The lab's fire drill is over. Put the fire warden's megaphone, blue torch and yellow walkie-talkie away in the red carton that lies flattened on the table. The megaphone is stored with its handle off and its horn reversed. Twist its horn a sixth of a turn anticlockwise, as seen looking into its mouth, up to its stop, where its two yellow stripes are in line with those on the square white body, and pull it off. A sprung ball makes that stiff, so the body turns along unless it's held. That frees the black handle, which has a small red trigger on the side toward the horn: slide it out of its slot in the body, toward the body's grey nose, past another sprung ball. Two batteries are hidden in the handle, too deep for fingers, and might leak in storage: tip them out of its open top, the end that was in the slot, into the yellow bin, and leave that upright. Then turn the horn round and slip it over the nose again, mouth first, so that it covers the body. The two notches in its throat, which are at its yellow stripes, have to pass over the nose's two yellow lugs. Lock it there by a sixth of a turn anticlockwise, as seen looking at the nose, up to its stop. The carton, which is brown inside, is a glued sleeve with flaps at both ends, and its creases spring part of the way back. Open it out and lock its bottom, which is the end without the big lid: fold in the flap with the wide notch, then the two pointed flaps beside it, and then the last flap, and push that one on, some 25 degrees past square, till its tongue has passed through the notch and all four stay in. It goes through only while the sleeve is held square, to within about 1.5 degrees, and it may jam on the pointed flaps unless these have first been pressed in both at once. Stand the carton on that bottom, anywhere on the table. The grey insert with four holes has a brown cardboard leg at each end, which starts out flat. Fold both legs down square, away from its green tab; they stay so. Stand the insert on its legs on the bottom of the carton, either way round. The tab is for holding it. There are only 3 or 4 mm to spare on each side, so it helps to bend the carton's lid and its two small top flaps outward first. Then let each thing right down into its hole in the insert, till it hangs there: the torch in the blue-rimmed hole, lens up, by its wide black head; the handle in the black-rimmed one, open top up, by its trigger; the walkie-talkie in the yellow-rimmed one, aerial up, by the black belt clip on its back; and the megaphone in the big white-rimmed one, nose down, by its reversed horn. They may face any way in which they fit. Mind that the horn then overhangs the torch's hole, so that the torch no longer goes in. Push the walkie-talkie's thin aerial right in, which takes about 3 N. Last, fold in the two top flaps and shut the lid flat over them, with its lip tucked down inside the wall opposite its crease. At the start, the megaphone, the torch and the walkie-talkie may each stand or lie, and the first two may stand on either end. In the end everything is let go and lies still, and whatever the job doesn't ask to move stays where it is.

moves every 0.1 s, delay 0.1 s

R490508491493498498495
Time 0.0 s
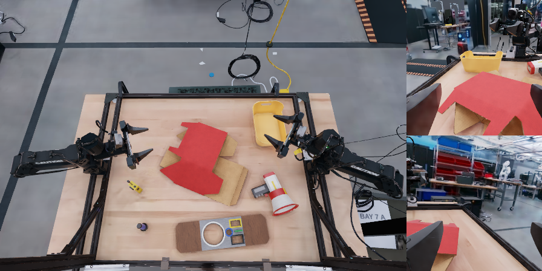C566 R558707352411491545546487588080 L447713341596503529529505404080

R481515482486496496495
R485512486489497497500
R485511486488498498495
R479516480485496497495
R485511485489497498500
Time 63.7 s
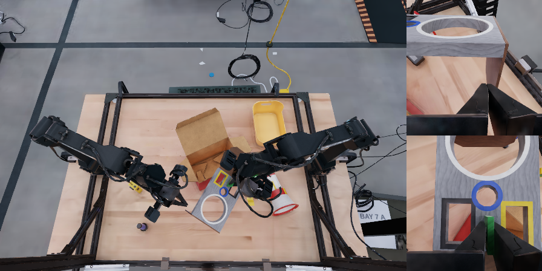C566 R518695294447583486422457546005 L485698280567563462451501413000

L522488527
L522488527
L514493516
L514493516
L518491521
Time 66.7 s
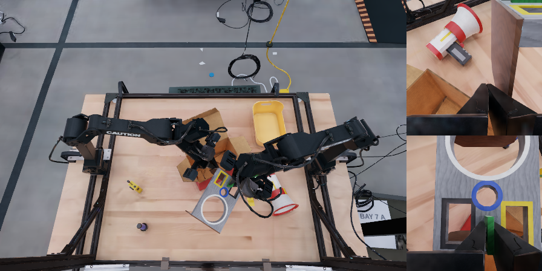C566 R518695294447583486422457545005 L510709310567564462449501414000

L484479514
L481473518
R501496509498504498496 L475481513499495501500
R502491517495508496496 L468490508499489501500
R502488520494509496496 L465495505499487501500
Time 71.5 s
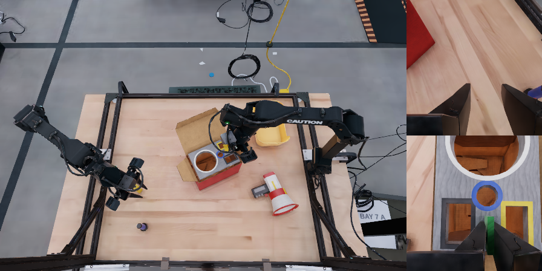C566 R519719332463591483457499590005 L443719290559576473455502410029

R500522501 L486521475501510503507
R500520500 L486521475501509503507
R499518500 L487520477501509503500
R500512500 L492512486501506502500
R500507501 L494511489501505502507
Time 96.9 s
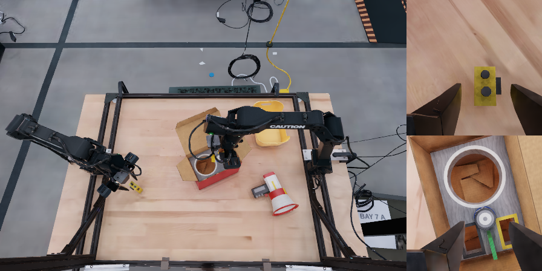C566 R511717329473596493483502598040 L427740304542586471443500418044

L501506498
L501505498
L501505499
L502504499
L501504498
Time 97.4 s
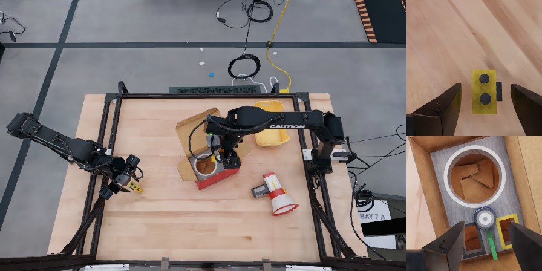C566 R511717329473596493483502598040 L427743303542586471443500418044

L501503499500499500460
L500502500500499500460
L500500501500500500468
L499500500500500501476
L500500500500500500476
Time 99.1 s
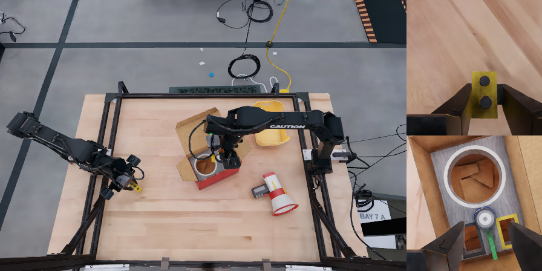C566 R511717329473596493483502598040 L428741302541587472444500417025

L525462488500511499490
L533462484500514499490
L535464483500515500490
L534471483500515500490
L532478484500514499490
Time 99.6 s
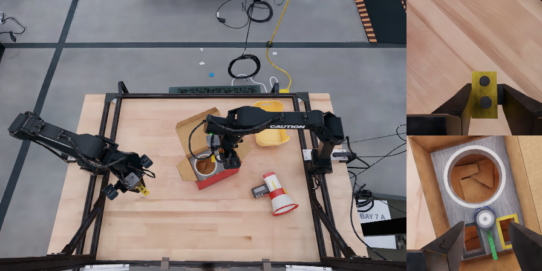C566 R511717329473596493483502598040 L442723296534587464428499431025

L527484487500512499490
L529489487500512499490
L531494485500514500490
L527496487500512500490
L528497487500512499490
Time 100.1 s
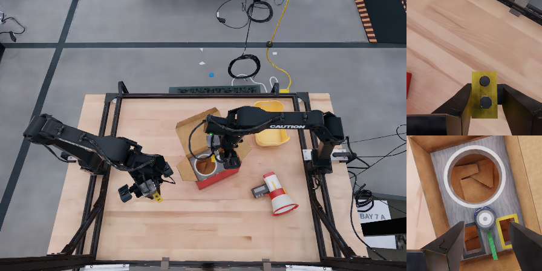C566 R511717329473596493483502598040 L456718289524587458414499449025

L531498485500513499490
L528498487500512499490
L526504487500512499490
L529509486500512499490
L527509487500512499490
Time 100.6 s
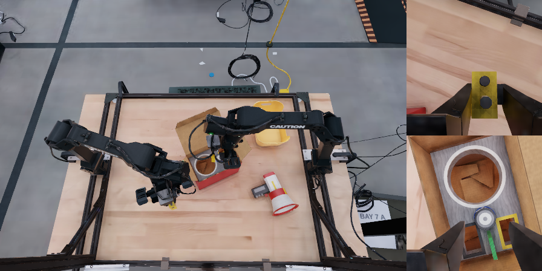C566 R511717329473596493483502598040 L470719282515587453405499468025

L525513488500511500490
L526518488500511500490
L526520488500511499490
L525521488500511499490
L523522489500510499490
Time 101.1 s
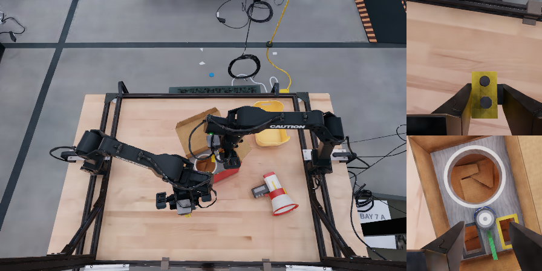C566 R511717329473596493483502598040 L483728276506587451401499487025

L520520491500508500490
L513513494500505500490
L509512496500503499490
L506513497500503499490
L505513497
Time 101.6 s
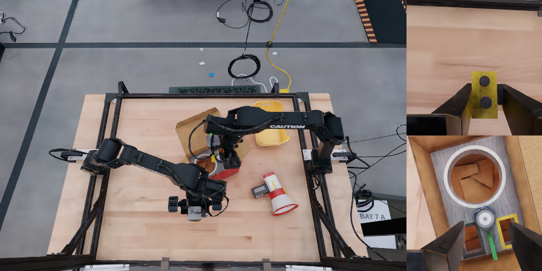C566 R511717329473596493483502598040 L490737273500587451400499497025

L504510498
L503505499
L502505499
L501505499
L501505499
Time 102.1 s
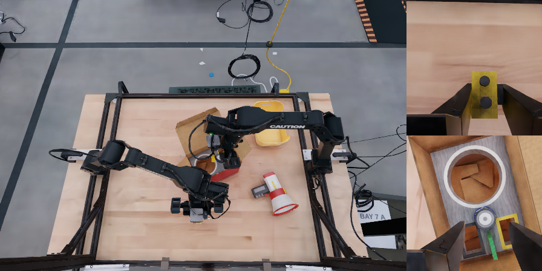C566 R511717329473596493483502598040 L491741272500587451400499499025

L501505500
L501504500
L500505500
L500504500
L501502500
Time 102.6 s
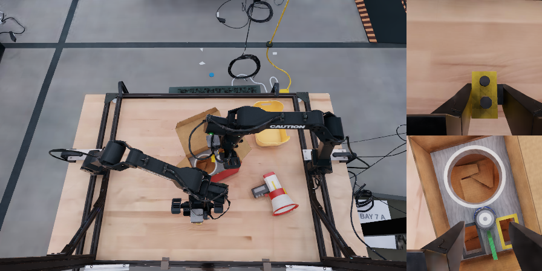C566 R511717329473596493483502598040 L491743272500587451400499499025

L500502501
hold
L500502500
hold
hold
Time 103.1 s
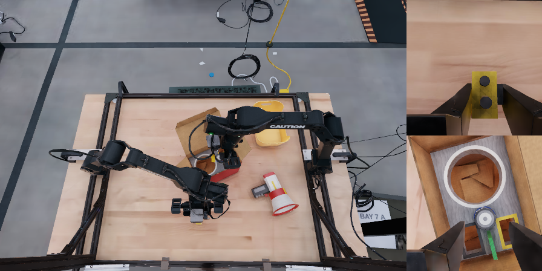C566 R511717329473596493483502598040 L491743272500587451400500499025

hold
hold
L500501500500501500524
L500501501500501500524
L500486501500500500521
L499467502
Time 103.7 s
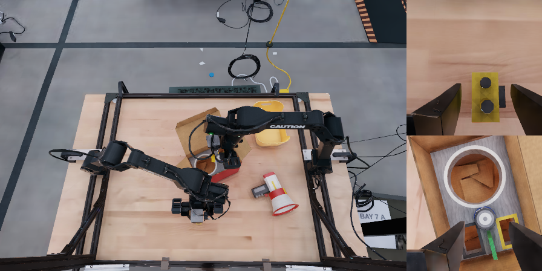C566 R511717329473596493483502598040 L491744272499587451400499499046

L500466501499499499500
L496471508498493498500
L493472514497488497500
L489471519496484497500
L488471520496482496500
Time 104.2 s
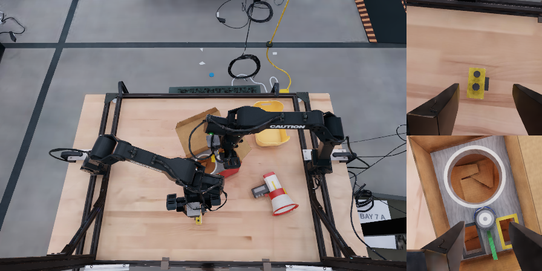C566 R511717329473596493483502598040 L489730276507586449401501488047

L488473521496481496500
L488474522496481496500
L488475522496482496500
L488476522496482497500
R496497486500501501500 L489479519497483497500
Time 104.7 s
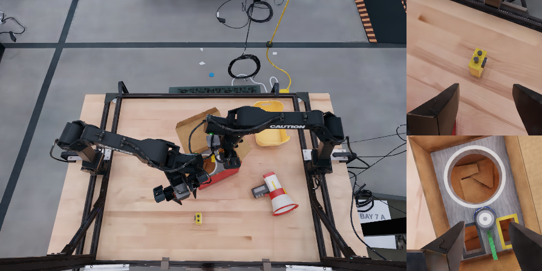C566 R511717329473596493483502598040 L483717286529582450410505457047

R493494471500502502500 L490483517497485497500
R492493468500502502500 L491486514497488498500
R491495469500503502508 L492486514497488498500
R490497468500504502508 L492485516498487497500
R492499469500503501505 L492487514498488497500
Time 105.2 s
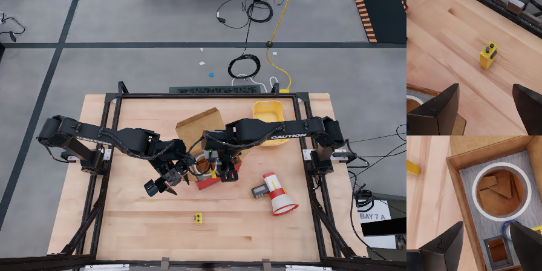C566 R508715316470595494486502599044 L478710294544578456424506435047

R491502470500503501505 L491487515498488497500
R490504469500503502500 L491486515497487497500
R491504469 L492487514497488497500
R491506469500503502500 L492488514498488498500
R490506468500503502500 L491486516498488497500
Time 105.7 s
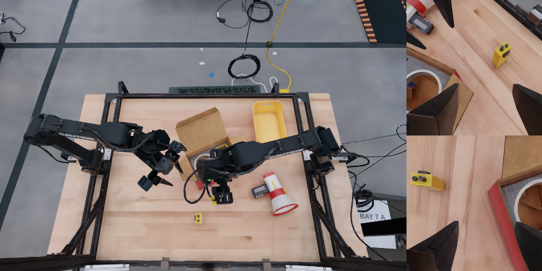C566 R504717299467594496490501600051 L474704301556575464440506420047

R491506470500502502500 L491488515498488497500
R491509471499503502508 L491489515497488497500
R491513470500503502508 L491490515497487498500
R492513472500503501505 L491490515498488498500
R491513472500502501500 L491490515498488497500
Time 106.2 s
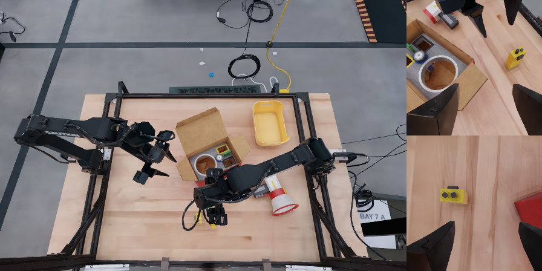C566 R500722284464593497495501600058 L470699309565571475459505409047

R491514473500502502500 L491491515498488497500
R492515474 L492492515498488498500
R495509485 L495495509498493499500
R498502496 L493494510498492498500
L492494513498489497500
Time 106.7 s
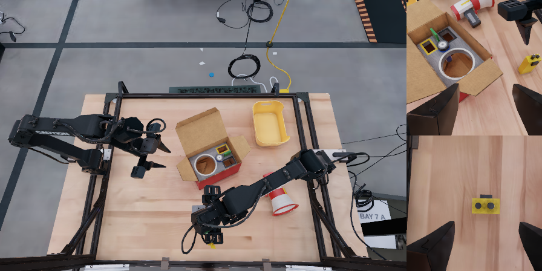C566 R497728273462593498497501600058 L467696315571568485476503403047

L492493513498488497500
L495496508499493499500
L495496507499495499500
L495496507499495498500
L495496507499495498500
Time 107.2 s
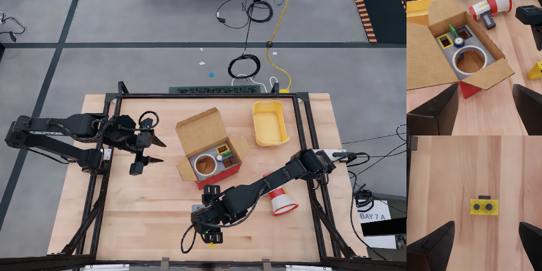C566 R496728273462593498497501600058 L464694320575566494491502400047

L497497506499495499500
L497497505499496499500
L497497504500497499500
L497496504500497499500
L497496505499496499500
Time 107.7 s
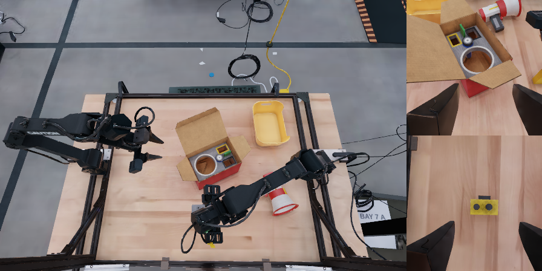C566 R496728273462593499497501600058 L462693323576565499498501400047

L497497503499497499500
L498498501
hold
hold
L500498500
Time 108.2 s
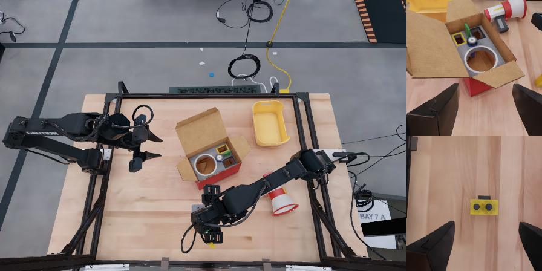C566 R496728273462593499497501600058 L462693324576565501502500400047

hold
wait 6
R495511500500501500500
R492521498
R491523499
R493519500
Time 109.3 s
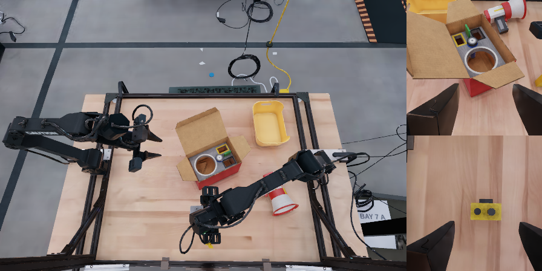C566 R495733273462593499498500600058 L462692324577564501502500400047

R495510500
R496509500
R496508500
R496508500
R497507500
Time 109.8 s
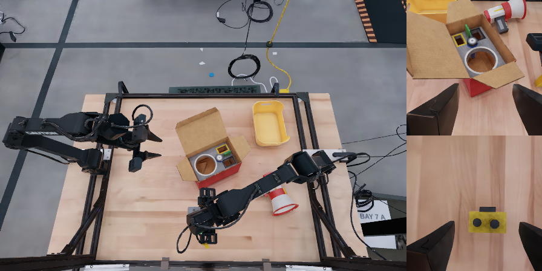C566 R492738273462592499498500600058 L462692324577564501502500400047

R498506499
R498505499
R498505500
R498505500
R498505500
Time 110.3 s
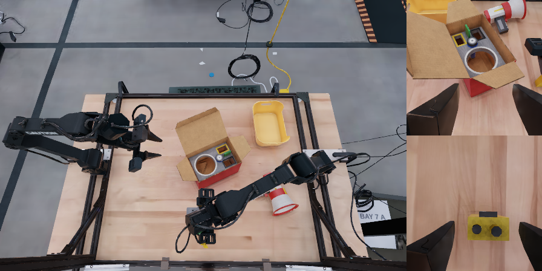C566 R491741273462592499498500600058 L462692324577564501502500400047

R499504500500500499460
R499502500500500499460
R500500500500500500460
R500499500500500500466
R500500500500500500466
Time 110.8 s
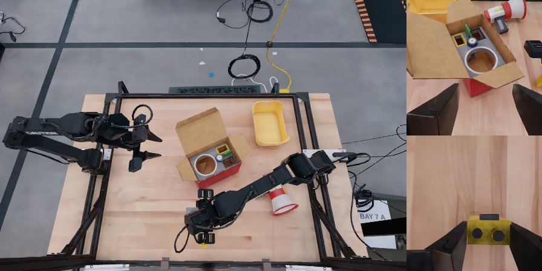C566 R491742273463593499498500600036 L462692324577564501502500400047

R500500500500500500466
hold
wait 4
R502485502500501500490
R505470505500503500490
R513460515499507500490
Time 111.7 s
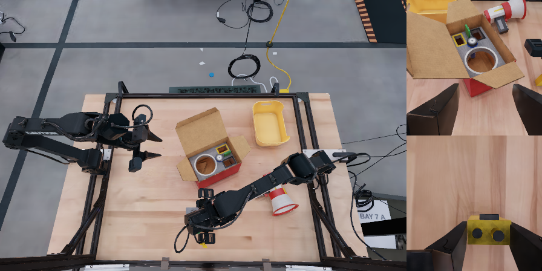C566 R492739273463593500499500600036 L462692324577564501502500400047

R521458525499511501490
R526460531500514500490
R527460532500515500490
R526461535500516500490
R526462537499517500490
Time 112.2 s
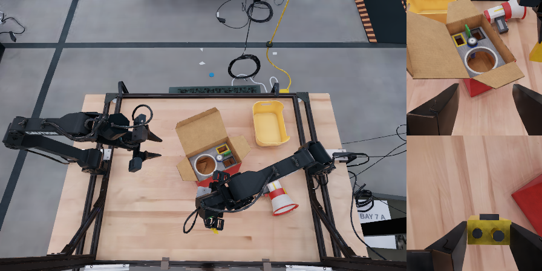C566 R502718286463593507519500598036 L462692324577564501502500400047

R521471535500516500490
R517478531500515500490
R514482528500513500490
R513484529499514500490
R513485532499516501490
